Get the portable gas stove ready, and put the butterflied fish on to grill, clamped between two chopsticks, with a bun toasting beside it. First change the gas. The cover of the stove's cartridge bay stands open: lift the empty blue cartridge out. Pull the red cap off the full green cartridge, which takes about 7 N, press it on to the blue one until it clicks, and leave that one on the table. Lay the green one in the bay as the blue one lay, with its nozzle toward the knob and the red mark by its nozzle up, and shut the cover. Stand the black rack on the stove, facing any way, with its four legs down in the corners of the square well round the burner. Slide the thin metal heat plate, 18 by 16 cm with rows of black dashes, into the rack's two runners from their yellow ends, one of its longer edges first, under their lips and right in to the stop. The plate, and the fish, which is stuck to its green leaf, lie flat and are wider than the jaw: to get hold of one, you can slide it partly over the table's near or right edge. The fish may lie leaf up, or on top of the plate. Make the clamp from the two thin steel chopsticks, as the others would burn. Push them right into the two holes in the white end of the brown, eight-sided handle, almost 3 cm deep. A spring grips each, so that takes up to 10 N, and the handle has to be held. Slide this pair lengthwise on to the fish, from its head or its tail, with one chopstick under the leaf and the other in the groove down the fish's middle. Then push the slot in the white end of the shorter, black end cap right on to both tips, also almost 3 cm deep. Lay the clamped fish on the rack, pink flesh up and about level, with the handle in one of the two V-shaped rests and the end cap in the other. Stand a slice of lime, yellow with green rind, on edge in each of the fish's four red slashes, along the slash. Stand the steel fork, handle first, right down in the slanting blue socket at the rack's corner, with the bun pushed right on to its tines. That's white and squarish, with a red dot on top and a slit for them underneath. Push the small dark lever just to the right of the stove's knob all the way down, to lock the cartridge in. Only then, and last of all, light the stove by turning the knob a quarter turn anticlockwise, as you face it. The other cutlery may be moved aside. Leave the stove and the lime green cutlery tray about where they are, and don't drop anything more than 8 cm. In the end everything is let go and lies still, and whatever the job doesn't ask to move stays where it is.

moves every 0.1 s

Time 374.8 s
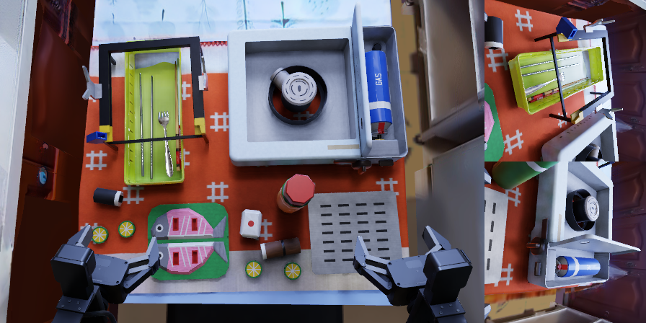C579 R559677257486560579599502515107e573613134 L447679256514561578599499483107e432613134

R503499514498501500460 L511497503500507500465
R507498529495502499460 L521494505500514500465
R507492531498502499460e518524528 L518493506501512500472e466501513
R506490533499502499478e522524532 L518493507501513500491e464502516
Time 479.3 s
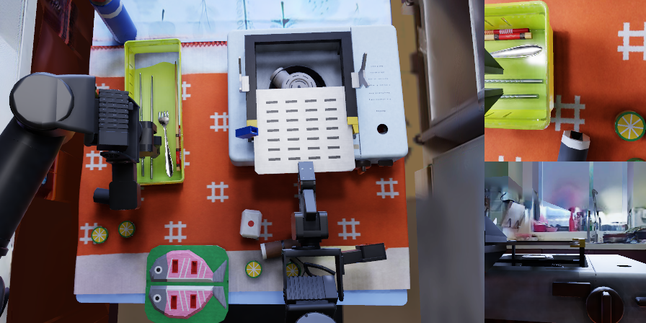C579 R525682284496500600501600500003e573640180 L448703293500600501400500495015e413622233

R499501525
R500501527
R501501516
R501501513
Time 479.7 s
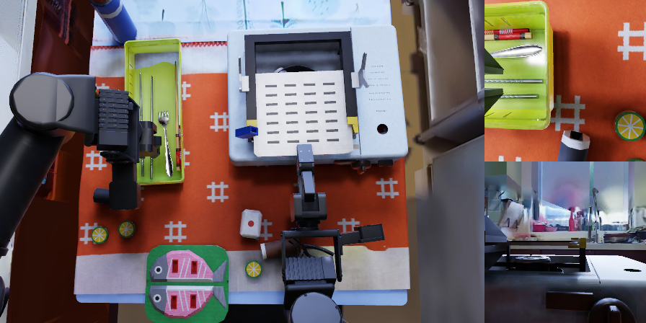C579 R525682292496500600501600500003e572641185 L448703293500600501400500495015e413622233

R500501514e501501514
R500501515e501501516
R500501512
R500501509
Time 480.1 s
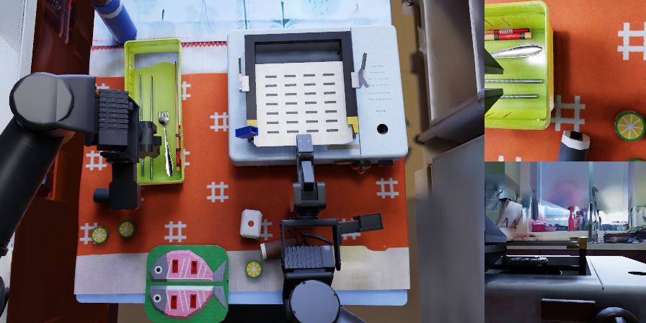C579 R525682296497500600501600500003e572641189 L448703293500600501400500495015e413622233

R500501508
R500501508
R500501508
R501501508
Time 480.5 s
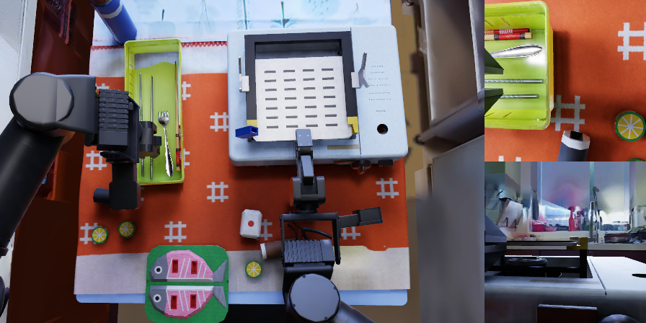C579 R525682299496500600501600500003e572641191 L448703293500600501400500495015e413622233

R501501505e502500508
R501501503e503500507
hold
hold
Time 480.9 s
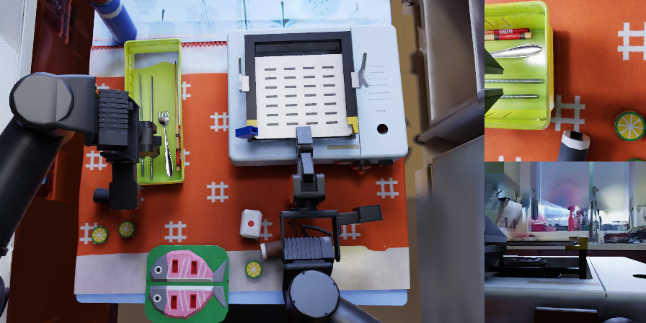C579 R525682300497500600501600500003e572641193 L448703293500600501400500495015e413622233

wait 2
R500501500499500500514
R500501500499500500507
R500500500500500500505
hold
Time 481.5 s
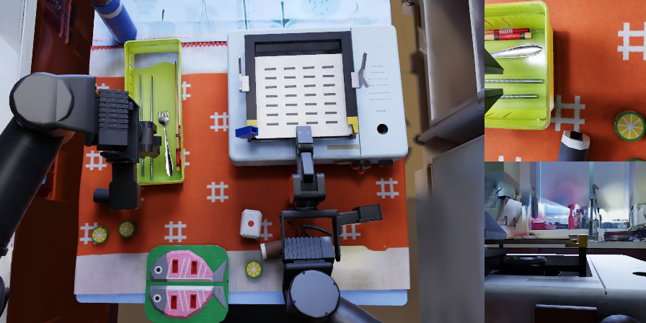C579 R525682300497501600501600499010e572641193 L448703293500600501400500495015e413622233

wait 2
R500499495
R501499491
R500500488
R500500490
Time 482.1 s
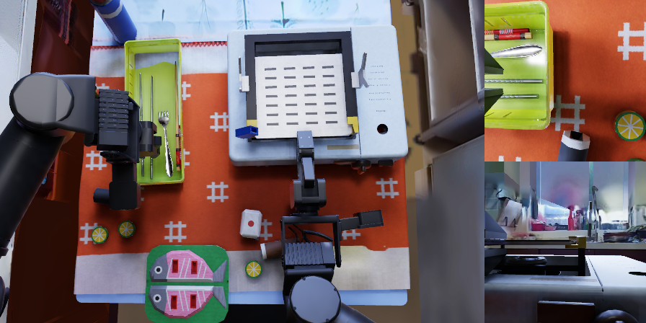C579 R525682297497500600501600500010e573641191 L448703293500600501400500495015e413622233

R500500491
R500499492
R500499492
R500499492
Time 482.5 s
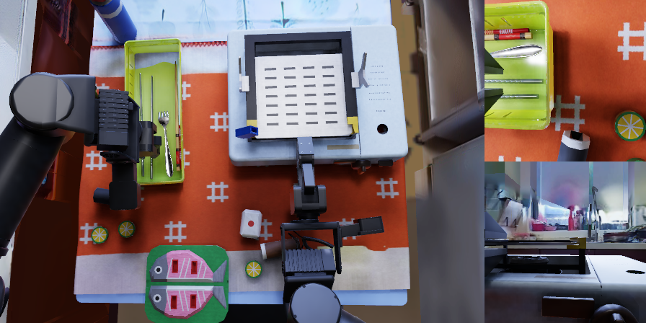C579 R525682294497500600501600500010e574641190 L448703293500600501400500495015e413622233

R500500494e504499502
R499500497e503500504
R498498500
R500498501500500500489
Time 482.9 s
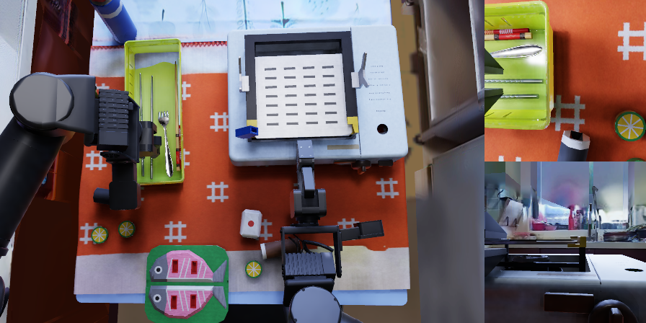C579 R525682293497501600501600499004e575641190 L448703293500600501400500495015e413622233

R500499500500500500489
hold
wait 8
R500500503
R500500505
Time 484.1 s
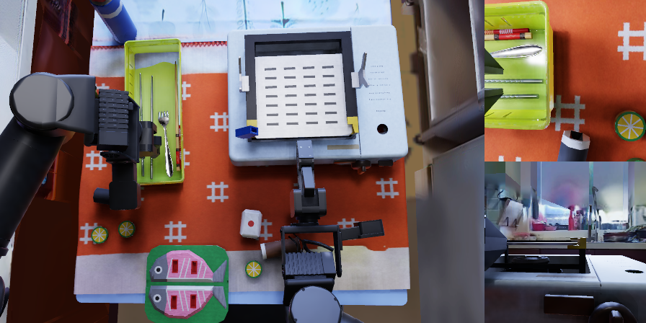C579 R525682294497500600501600500000e575641190 L448703293500600501400500495015e413622233

R500500506
R500501507
R499501508
R499501507
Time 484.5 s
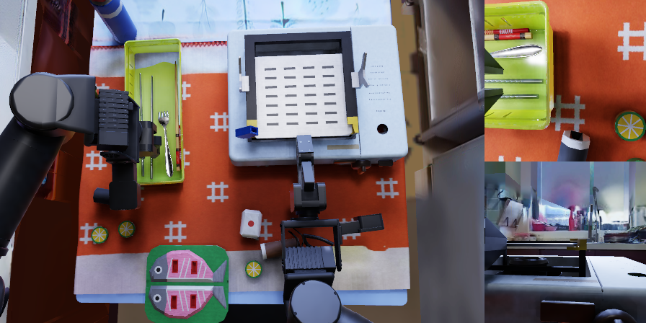C579 R525682296497500600501600500000e574641192 L448703293500600501400500495015e413622233

R499501506
R500501507
R500501507
R500501507
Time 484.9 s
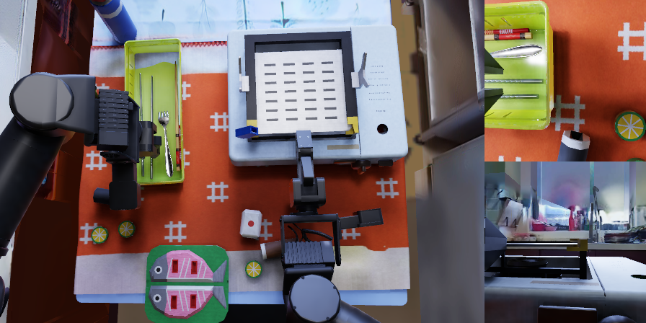C579 R525682298497500600501600500000e574641194 L448703293500600501400500495015e413622233

R500501508e501500511
R500501507e501499511
R499500507
R500501507
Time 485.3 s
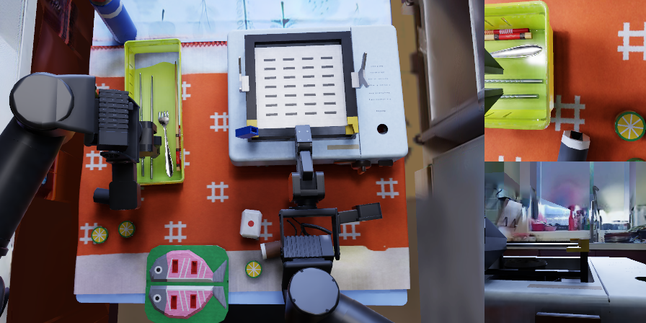C579 R524681301497500600501600500000e574641197 L448703293500600501400500495015e413622233

R500501507
R499501507
R500501507
R500501507
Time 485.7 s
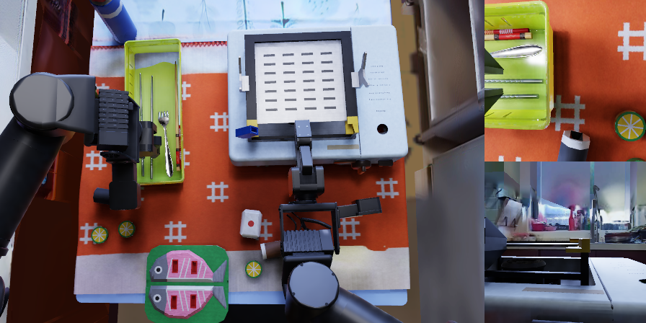C579 R524682303496500600501600500000e573641198 L448703293500600501400500495015e413622233

R500501507
R500500508
R500500508
R500500500
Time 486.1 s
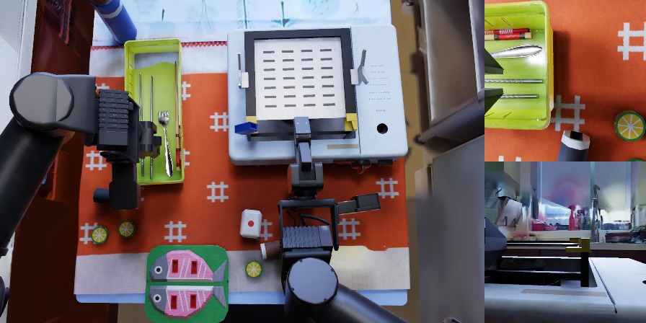C579 R524682304496500600501600500000e573641199 L448703293500600501400500495015e413622233

R500500500
hold
hold
hold
R499498486499499498500
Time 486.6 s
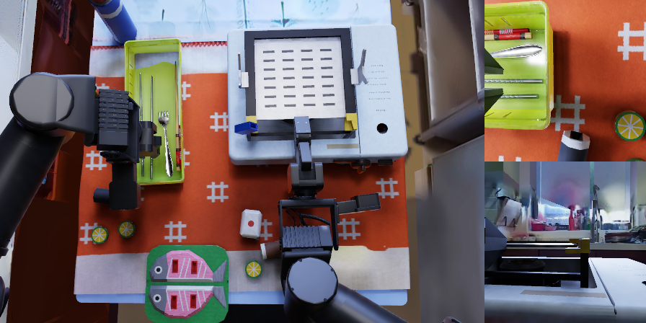C579 R524681304497500600502600500000e574641199 L448703293500600501400500495015e413622233

R498494471498497496500
R498495463496496496500
R497498467493494492540
R494499473491491488540
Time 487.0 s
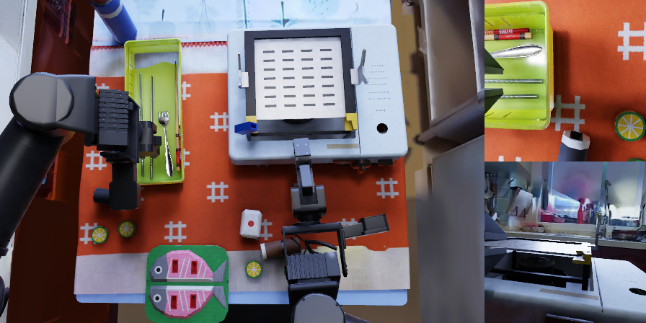C579 R523679292491509599512599492018e581639195 L448703293500600501400500495015e413622233

R493499478490490486534
R494498483491490485514
R493498485491490486500
R494498486491490486500e522490508
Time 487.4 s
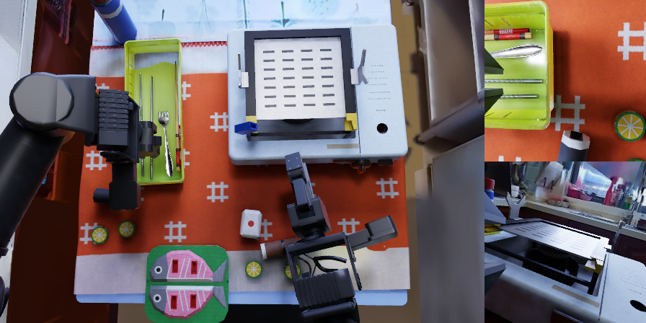C579 R520679284481526595534592481041e591635199 L448703293500600501400500495015e413622233

R494498487491490486500e522489507
R496500486490490485500
R496499487491489485500
R496498488492489486500
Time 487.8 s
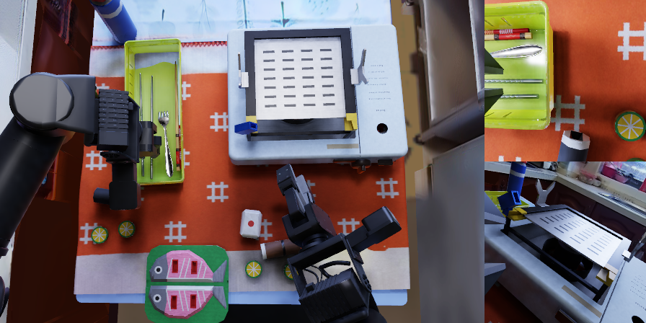C579 R518680278475545586556579475042e599631203 L448703293500600501400500495015e413622233

R496499488493489486500
R496499488493488486500
R497500489494487487500
R498499490495486487500
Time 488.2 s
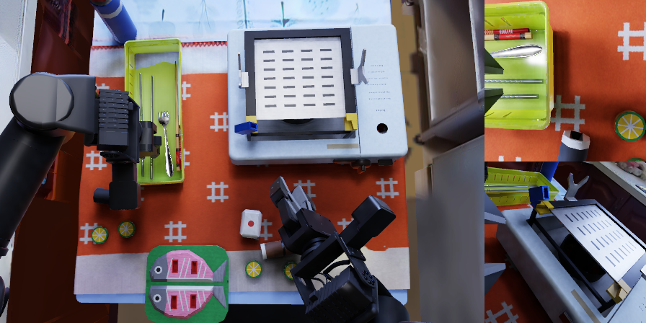C579 R516680273471558576574564479042e606625208 L448703293500600501400500495015e413622233

R499500490495486487500
R499500491495486487500e514485509
R499501491496485487500e512486508
R500500492496485488500
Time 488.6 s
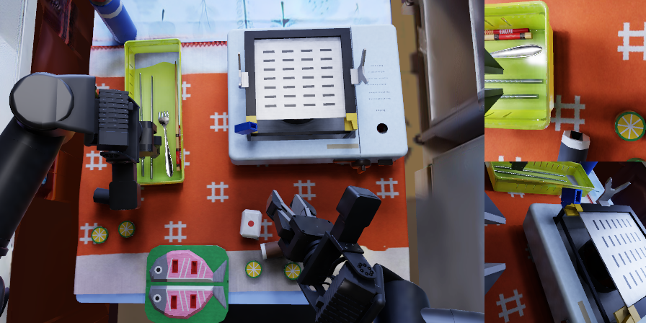C579 R515682268468570564588547493042e611619212 L448703293500600501400500495015e413622233

R501501493497485489500
R501501494498484489500
R501502493497484489500
R501501494498484489500
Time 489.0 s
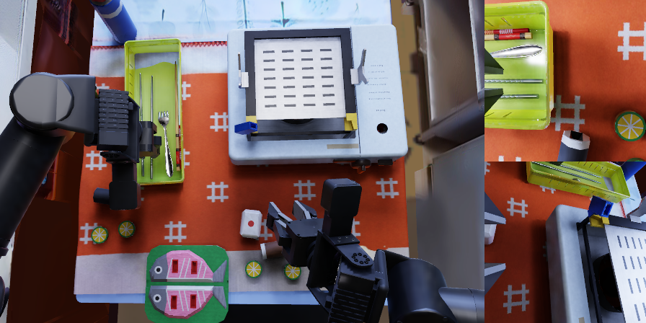C579 R515683264466578553594533512042e614614218 L448703293500600501400500495015e413622233

R501502494498483489500
R501503494498483490500
R501502496499483490500
R501502495499483491500
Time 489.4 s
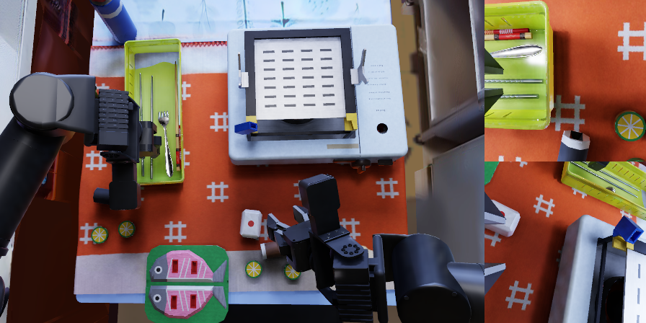C579 R515685260466584542592519535042e614610224 L448703293500600501400500495015e413622233

R500502496499482491500e497494512
R501503495499482491500
R500503497499483492500
R500503497499482492500
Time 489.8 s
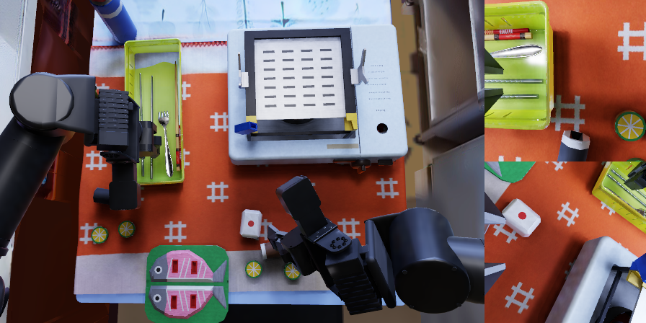C579 R516687257468590529579508560042e612607231 L448703293500600501400500495015e413622233

R501504496499482492500
R501504496499482492500
R501504496499482492500
R501504496499482492500
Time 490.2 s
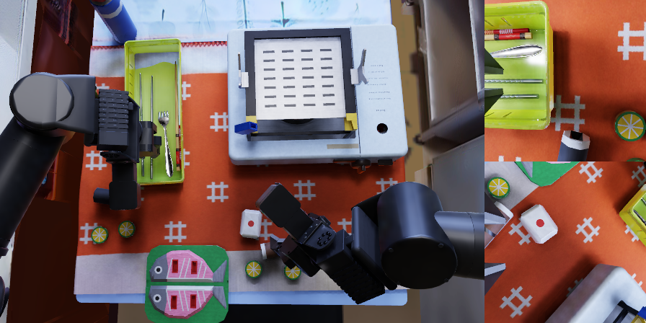C579 R517689254472594521564502577042e608605237 L448703293500600501400500495015e413622233

R501504496499481492500
R501504496499481493500
R501504497499482492500e483499516
R501504496499482492500e481500515
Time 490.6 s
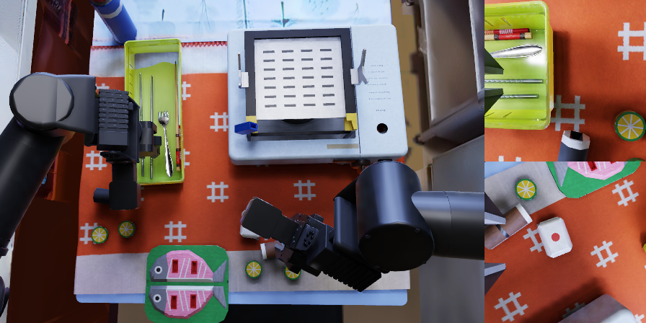C579 R517691251478597512541498591042e601603244 L448703293500600501400500495015e413622233

R499504495499482493500
R501504495499482492500
R501505495499481492500
R500504496499481492500
